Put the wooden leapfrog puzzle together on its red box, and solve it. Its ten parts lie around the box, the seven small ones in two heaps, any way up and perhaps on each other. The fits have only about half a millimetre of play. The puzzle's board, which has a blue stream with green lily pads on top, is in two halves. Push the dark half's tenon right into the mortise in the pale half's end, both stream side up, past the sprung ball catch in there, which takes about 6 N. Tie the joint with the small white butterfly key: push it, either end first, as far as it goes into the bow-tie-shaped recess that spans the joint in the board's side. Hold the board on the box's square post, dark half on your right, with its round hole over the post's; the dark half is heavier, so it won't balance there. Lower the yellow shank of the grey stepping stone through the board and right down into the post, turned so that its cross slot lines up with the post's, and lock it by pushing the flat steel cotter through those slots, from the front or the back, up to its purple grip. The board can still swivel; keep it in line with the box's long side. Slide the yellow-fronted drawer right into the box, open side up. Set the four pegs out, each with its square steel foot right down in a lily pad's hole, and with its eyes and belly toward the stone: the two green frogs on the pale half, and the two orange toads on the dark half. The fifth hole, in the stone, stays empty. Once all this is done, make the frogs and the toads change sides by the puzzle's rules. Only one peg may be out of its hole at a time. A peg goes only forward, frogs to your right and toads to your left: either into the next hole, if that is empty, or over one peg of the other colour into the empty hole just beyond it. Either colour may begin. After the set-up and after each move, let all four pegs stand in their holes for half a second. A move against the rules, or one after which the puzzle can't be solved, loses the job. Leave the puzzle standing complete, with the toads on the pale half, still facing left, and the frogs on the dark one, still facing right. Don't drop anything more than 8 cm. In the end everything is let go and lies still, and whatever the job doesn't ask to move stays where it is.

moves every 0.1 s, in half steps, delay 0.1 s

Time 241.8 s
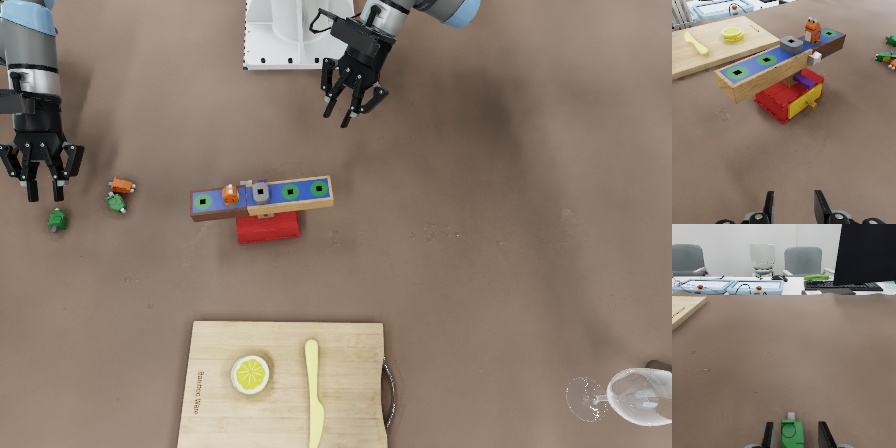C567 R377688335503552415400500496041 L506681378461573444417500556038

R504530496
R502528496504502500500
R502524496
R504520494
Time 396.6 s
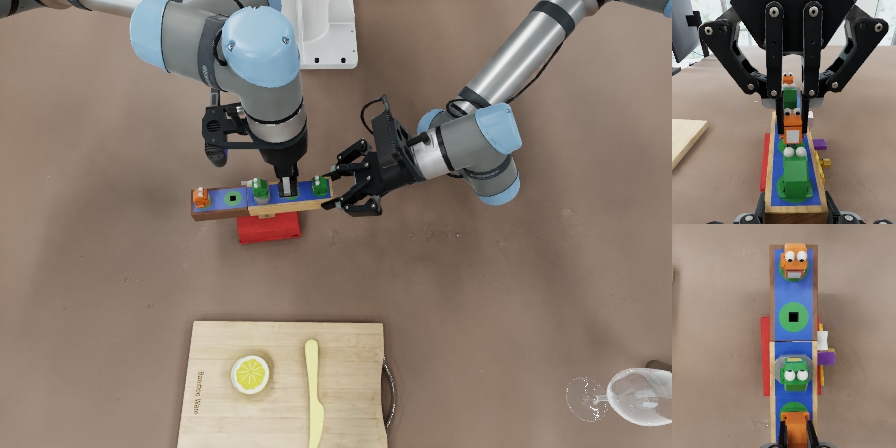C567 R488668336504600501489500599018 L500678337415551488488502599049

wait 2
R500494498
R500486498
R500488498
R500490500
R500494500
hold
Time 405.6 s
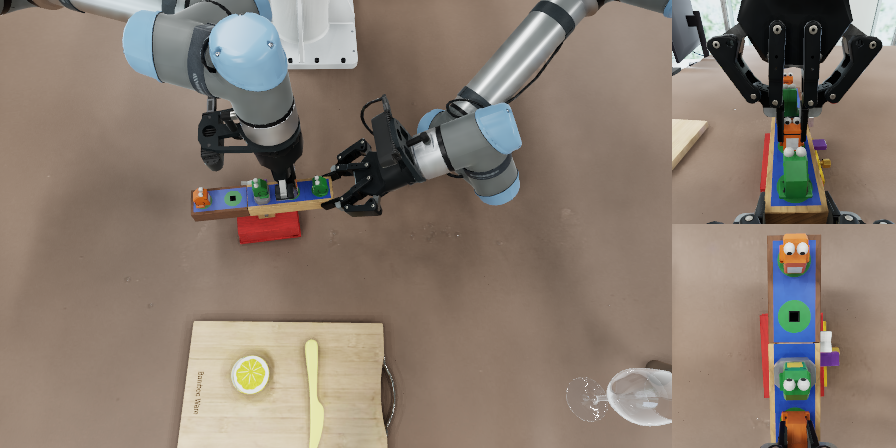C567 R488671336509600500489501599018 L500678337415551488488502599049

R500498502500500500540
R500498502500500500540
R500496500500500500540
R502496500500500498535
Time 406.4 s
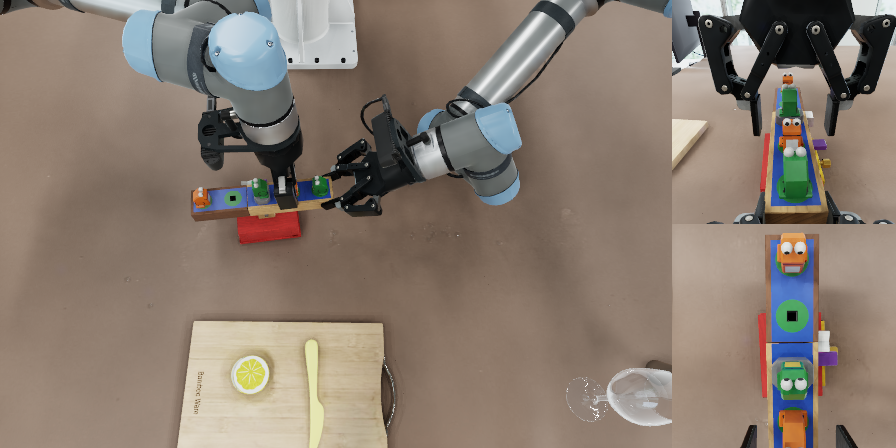C567 R488671336510600500489501599074 L500678337415551488488502599049

hold
hold
hold
hold
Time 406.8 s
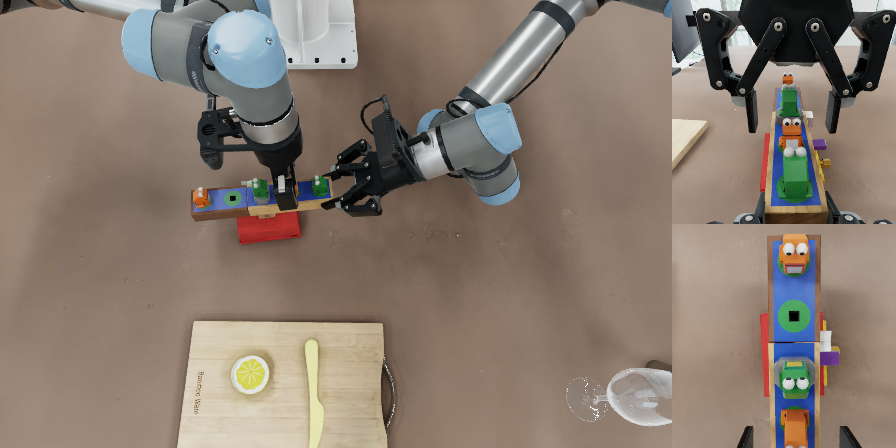C567 R488671336510600499489502599074 L500678337415551488488502599049

R452508492502500502500
R349514475502498508500
R249516465503498512500
R271512466502498510500
R279506474502500510500
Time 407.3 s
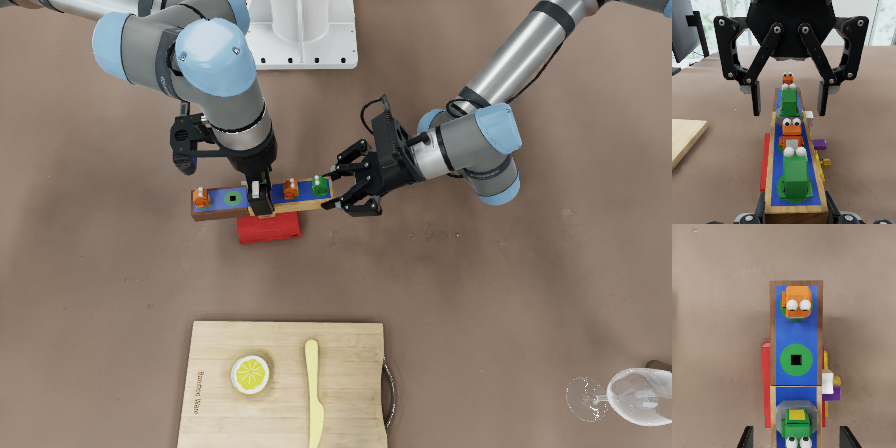C567 R469673333506600500488501599074 L500678337415551488488502599049

R350500485502500506500
R404498492
R446498496
R474498499
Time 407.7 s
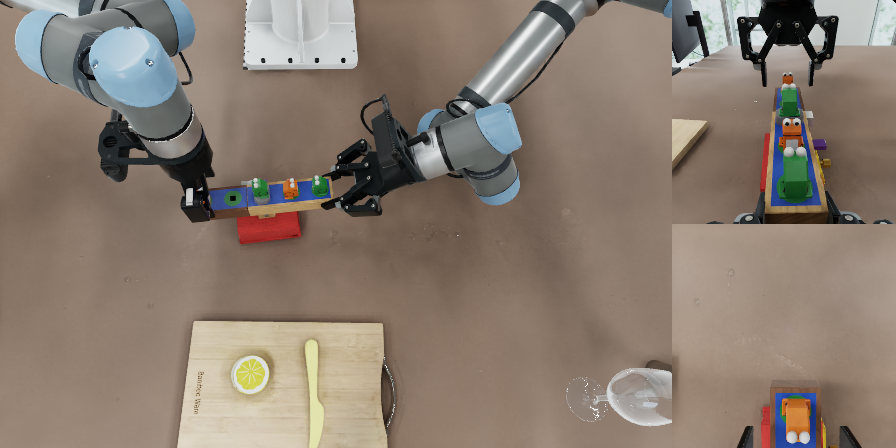C567 R453673331504600500488500599074 L500678337415551488488502599049

R488498499
R496498500
hold
hold
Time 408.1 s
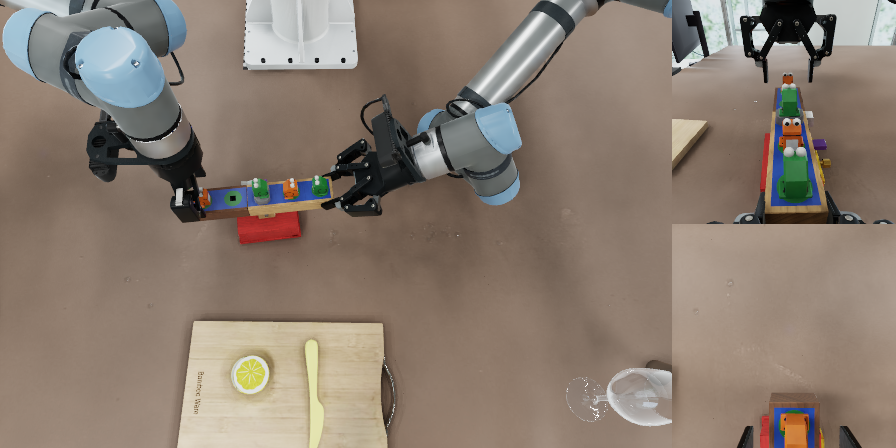C567 R450673331503600500488500599074 L500678337415551488488502599049

R504500500
R504500500
R504500500
R504500500
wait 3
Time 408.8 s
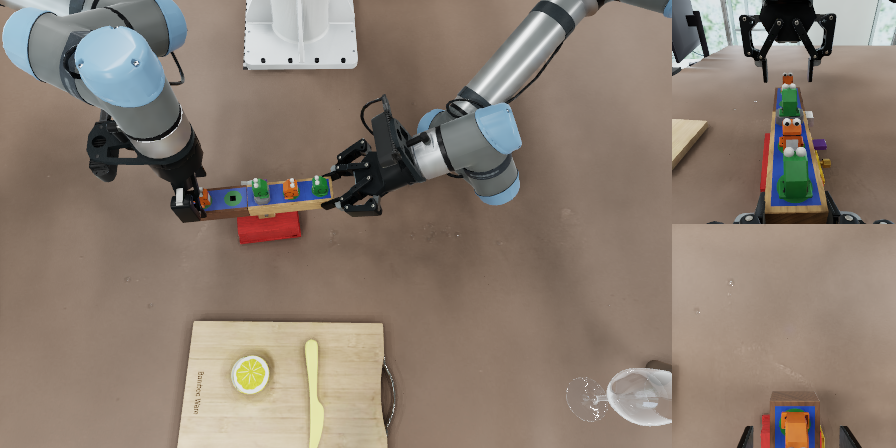C567 R450672331504600500488500599074 L500678337415551488488502599049

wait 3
R500500500500500500460
R500500500500500500460
R500500500500500500460
hold
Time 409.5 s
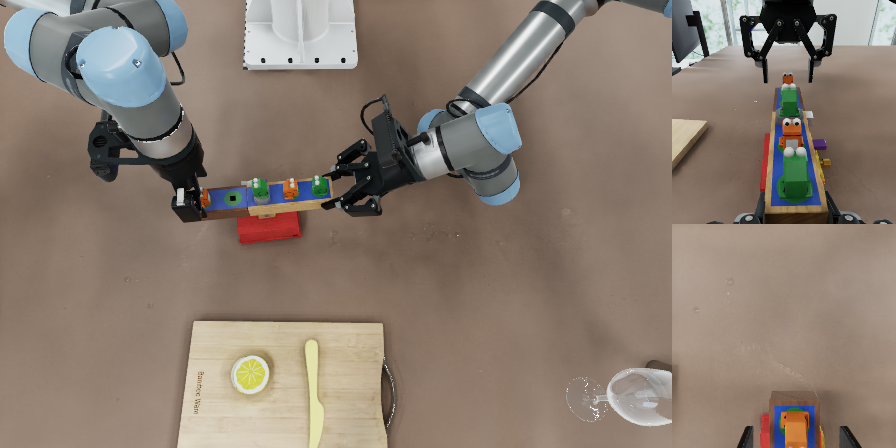C567 R451672331504600500488500599069 L500678337415551488488502599049

R500500500500500500460
R500500500500500500460
R500500500500500500466
R500500500500500500466
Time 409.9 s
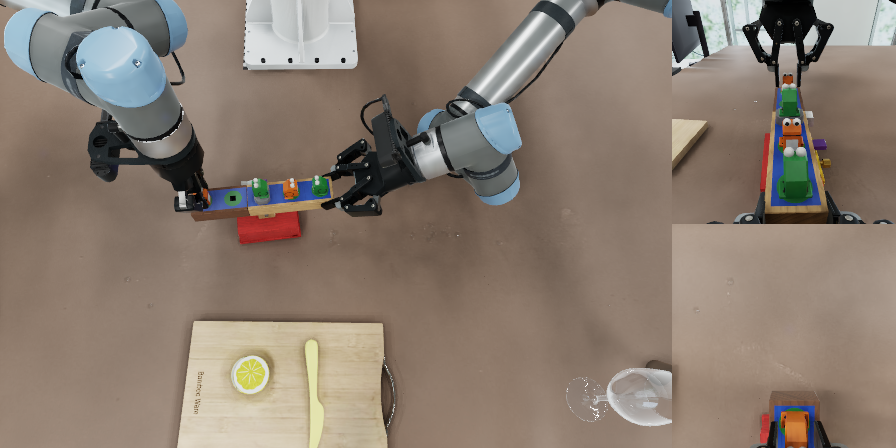C567 R451672331504600500488500599029 L500678337415551488488502599049

R500500500500500500472
R500500500500500500482
R500500500500500500482
R500500500500500500482
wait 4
R500492500
R498486500
R498470500
R498456498
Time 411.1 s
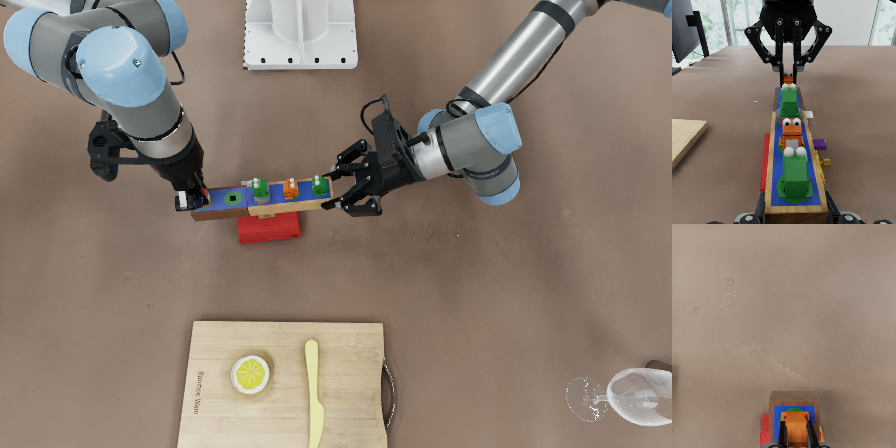C567 R451672332503600500488500599018 L500678337415551488488502599049

R498460498
R500470498
R500480498
R500488498
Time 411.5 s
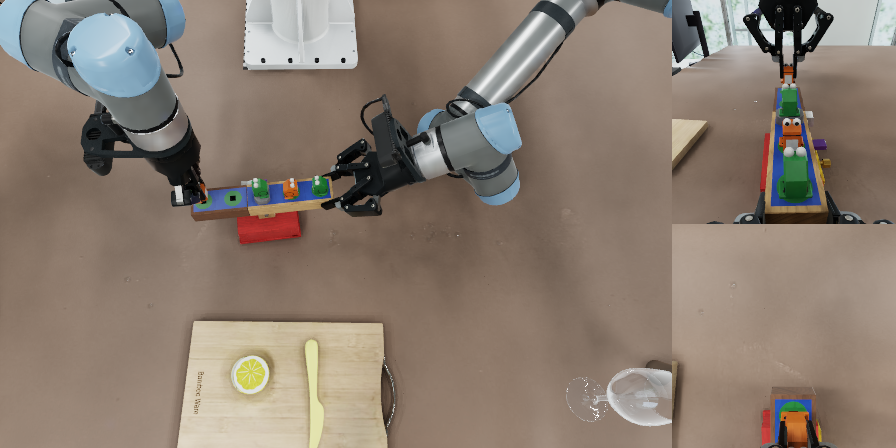C567 R450668331503600501488500599018 L500678337415551488488502599049

R500492498
R500494498
R500496498
hold
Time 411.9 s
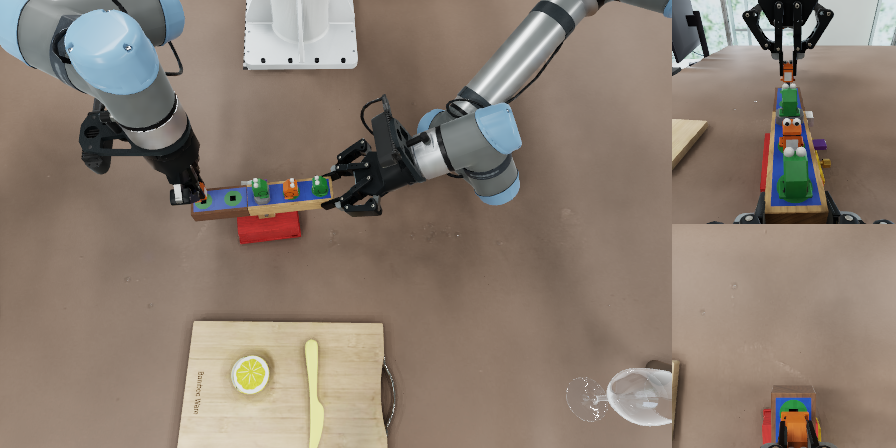C567 R450667331503600500488500599018 L500678337415551488488502599049

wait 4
R526500503
R574500509
R597500514502500500490
R587502514
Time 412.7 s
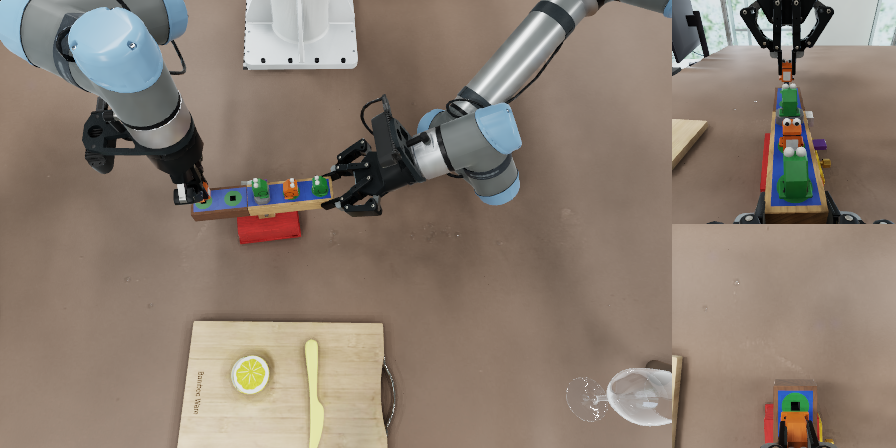C567 R455666331504600500488500599018 L500678337415551488488502599049

R564502511
R536502508
R518502505
R508502504
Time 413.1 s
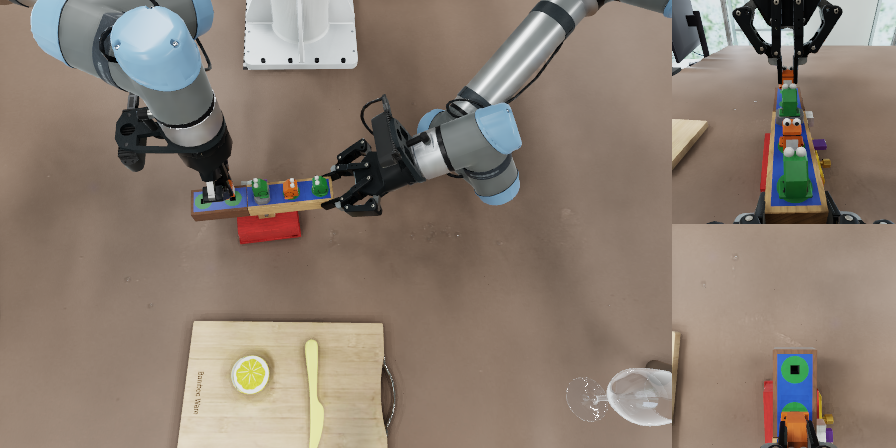C567 R462666332504600501488499599018 L500678337415551488488502599049

R504502502
hold
hold
hold
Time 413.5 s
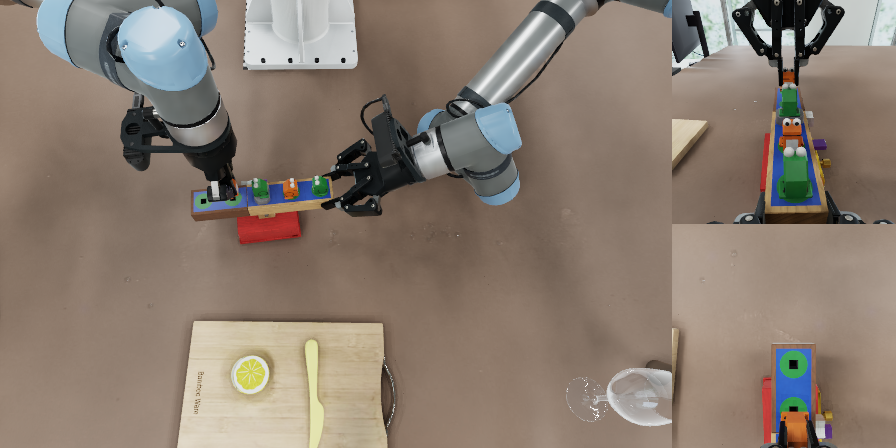C567 R463667333504600501488499599018 L500678337415551488488502599049

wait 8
R500502500
R500504500
R500506500
R500506500
R500508502
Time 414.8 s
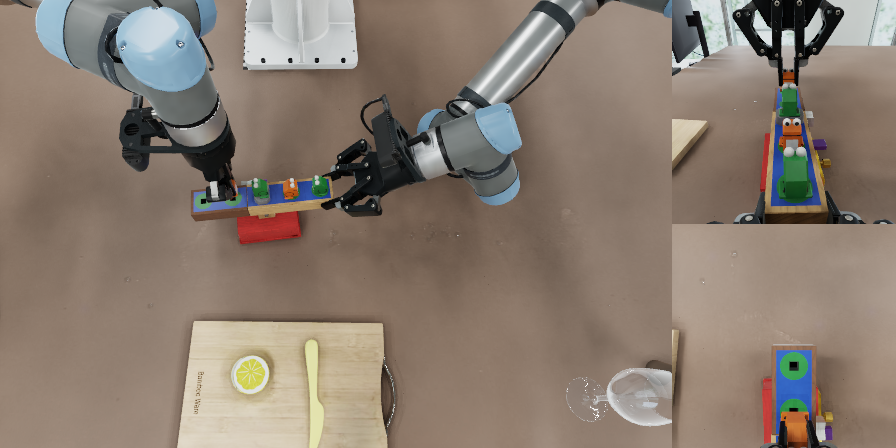C567 R463667333504600501488499599018 L500678337415551488488502599049

R500510502
R500510502
R500510502
R500508502
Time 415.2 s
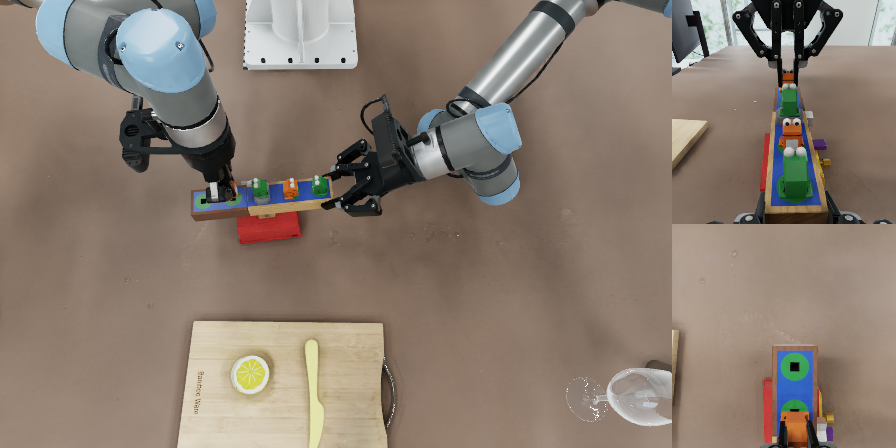C567 R463667333504600501488499599018 L500678337415551488488502599049

R500506502
R500506502
R500508502
R502508502
R502508502
R502508502
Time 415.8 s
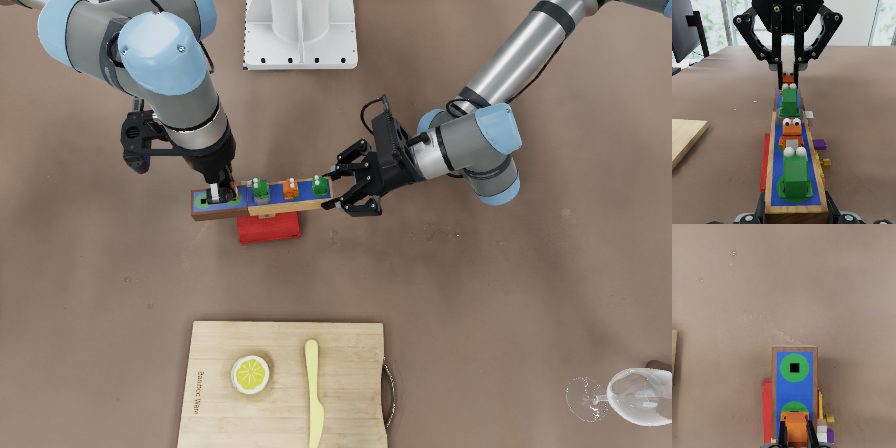C567 R463668333504600501488499599018 L500678337415551488488502599049

R500506502
R500506502
R500506502
R500508502
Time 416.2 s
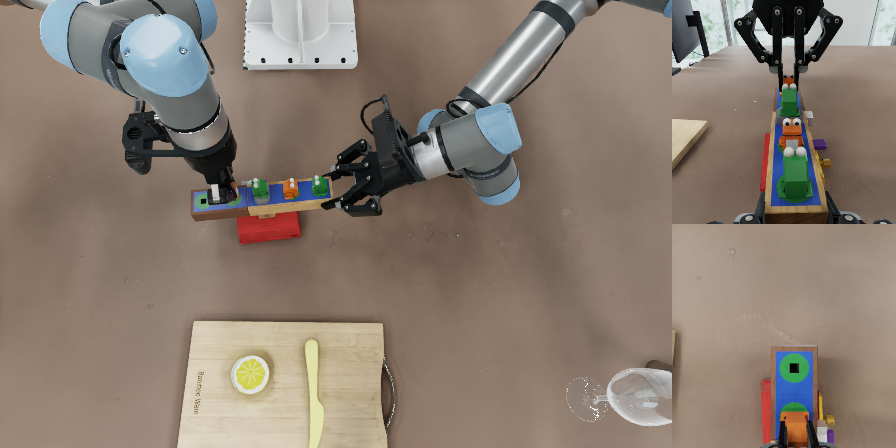C567 R463669333504600501488499599018 L500678337415551488488502599049

R500508500
R500508500
R500508500
R502508500
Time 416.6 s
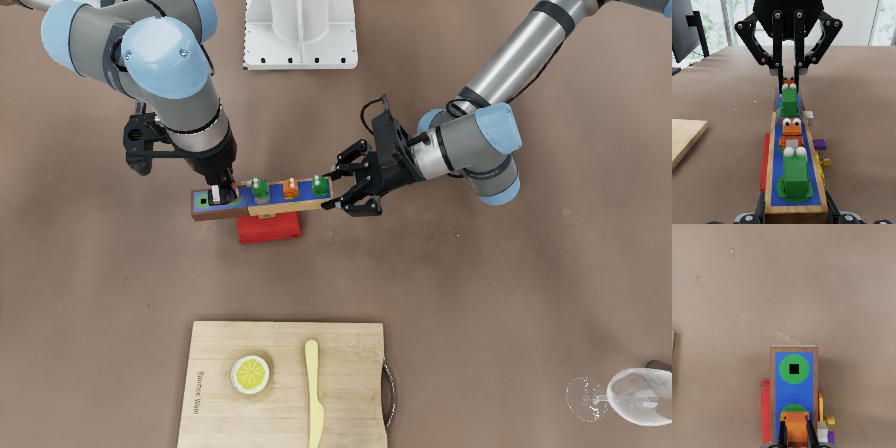C567 R463670333504600501488499599018 L500678337415551488488502599049

R502508500
R502508500
R500508500
R500508500
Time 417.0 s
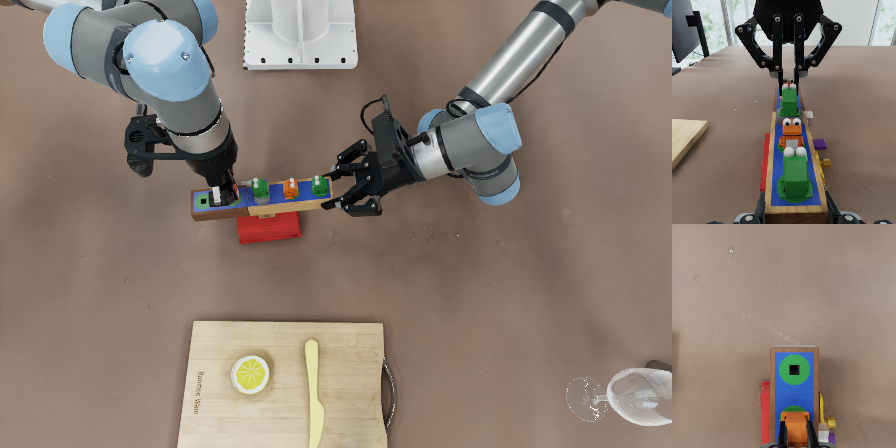C567 R463671333504600501488499599018 L500678337415551488488502599049

R500508500
R500508502
R500508502
R500506502
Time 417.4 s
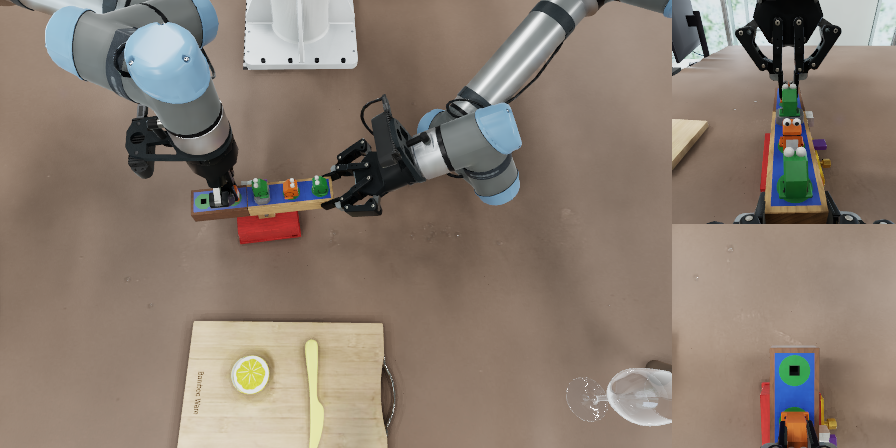C567 R463671333504600501488499599018 L500678337415551488488502599049

R502504500
hold
hold
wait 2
R500500500500500500529
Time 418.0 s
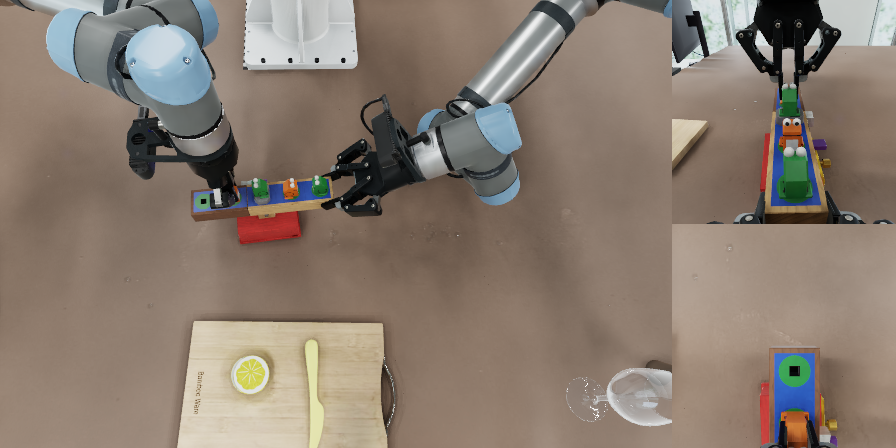C567 R463672333504600501488499599018 L500678337415551488488502599049

R500498502500500500528
R500498502500500500528
R500498500500500500528
R500498500500500500525
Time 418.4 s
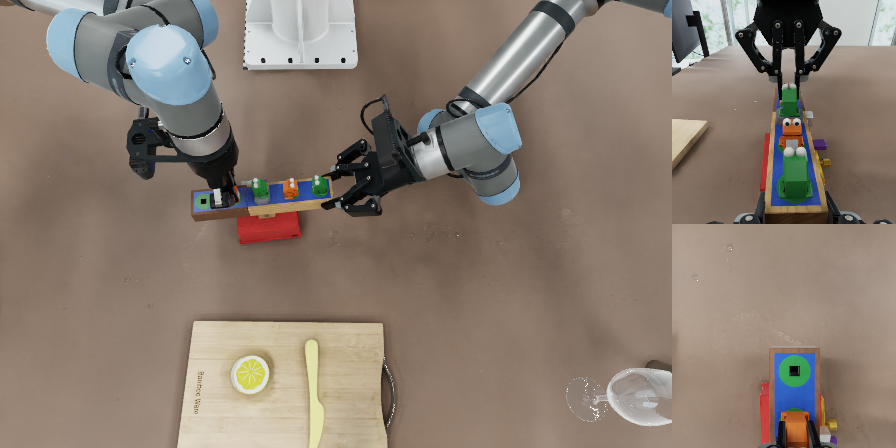C567 R463672333504600501488499599037 L500678337415551488488502599049

R500498500500500500509
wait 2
R526492501500498502500
R574480507500498506500
R598472510500498506500
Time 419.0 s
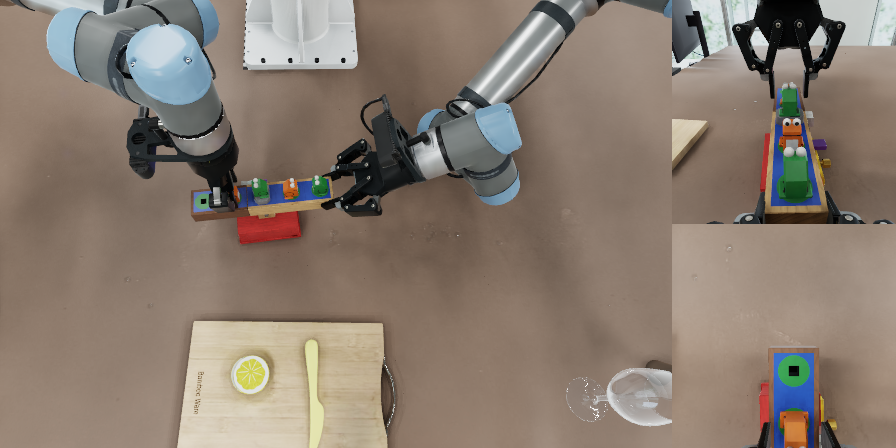C567 R464671333503600501488499599046 L500678337415551488488502599049

R588476510500498506500
R564482507
R536490504
R520496503
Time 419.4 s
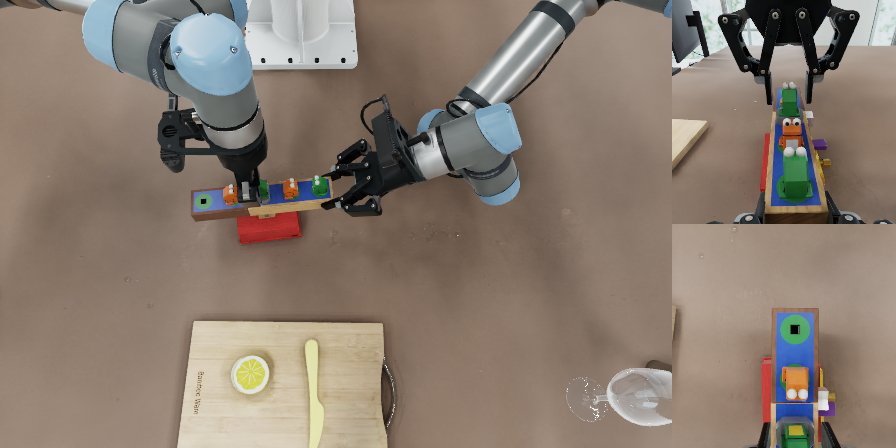C567 R473669334501600501488499599046 L500678337415551488488502599049

R510498500
R506500500
hold
hold
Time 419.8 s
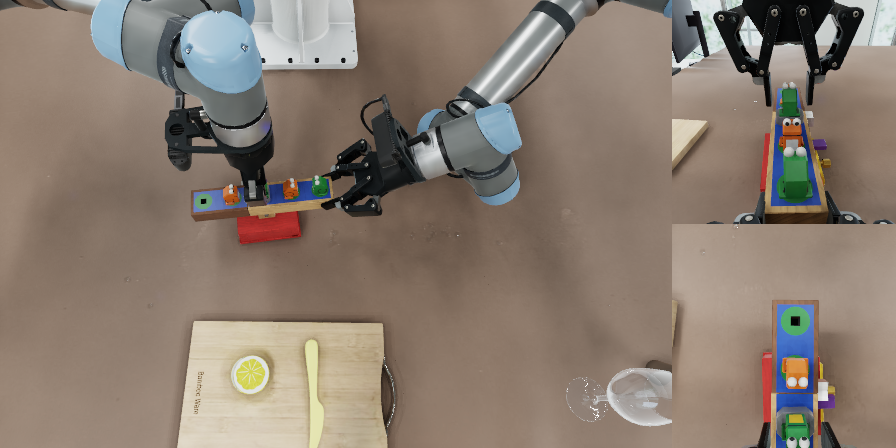C567 R475668334501600501487499599046 L500678337415551488488502599049

hold
hold
hold
R498500500500500500460
R498500500500500500460
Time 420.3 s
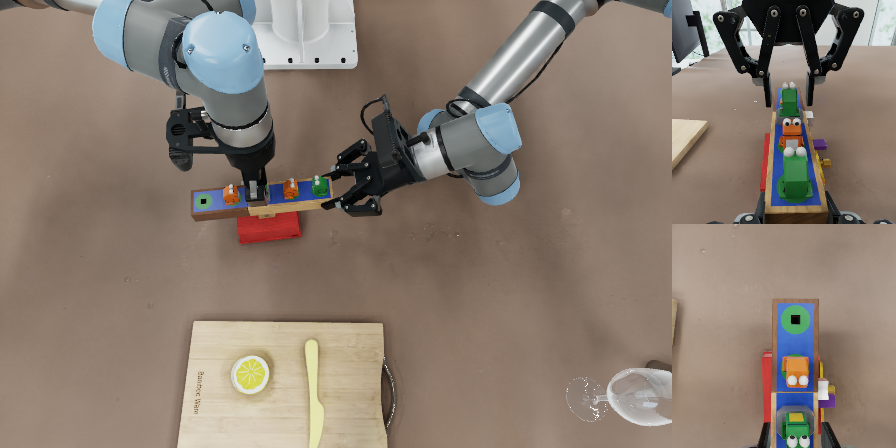C567 R475668334500600501487499599046 L500678337415551488488502599049

R498500500500500500460
hold
R500500500500500500464
R500500500500500500479
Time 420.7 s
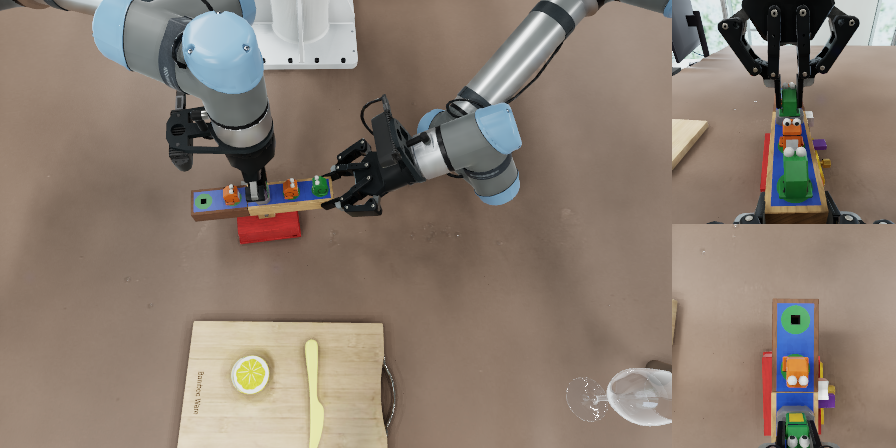C567 R475668334500600501487499599018 L500678337415551488488502599049

R500500500500500500482
R500500500500500500482
R500500500500500500482
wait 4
R500492500
R500486500
R500478500
R500472500
R500464500
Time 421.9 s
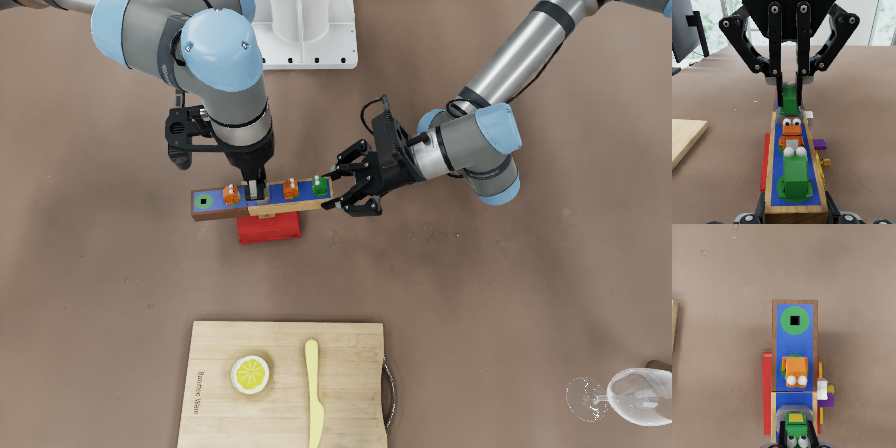C567 R475667334500600501487499599018 L500678337415551488488502599049

R500456500
R502464498
R502472498
R502482498
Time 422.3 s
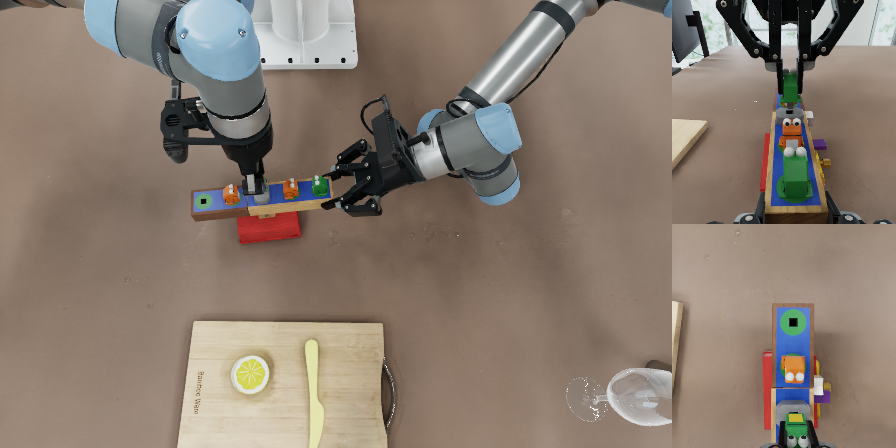C567 R475663334500600501487499599018 L500678337415551488488502599049

R502490498
R502494498
R502496498
R502496498
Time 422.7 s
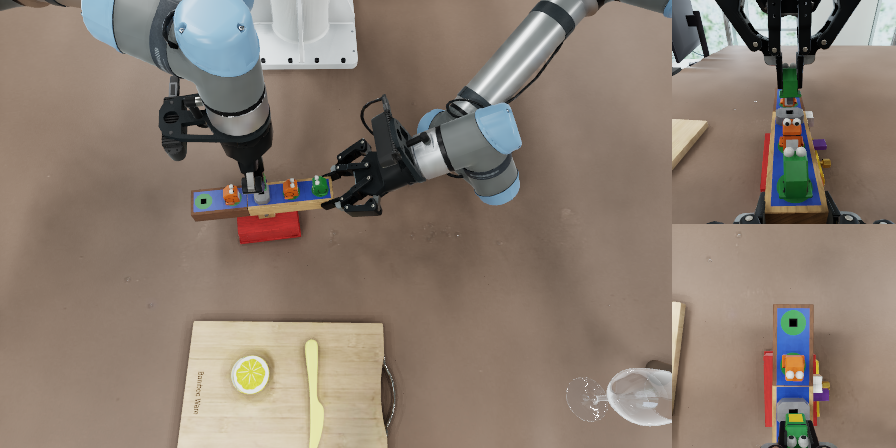C567 R475662334500600501487499599018 L500678337415551488488502599049

hold
hold
hold
hold
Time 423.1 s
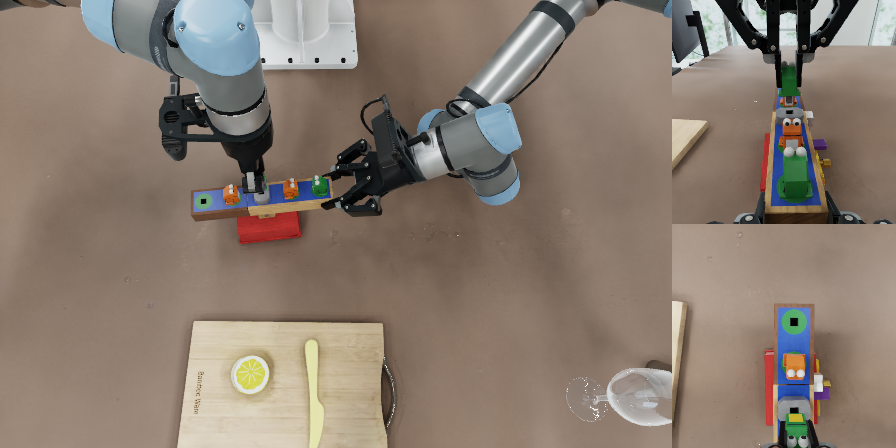C567 R475662334500600501487499599018 L500678337415551488488502599049

hold
R498490502
R498478500
R496474500
R494474500
R492478500
R488482499
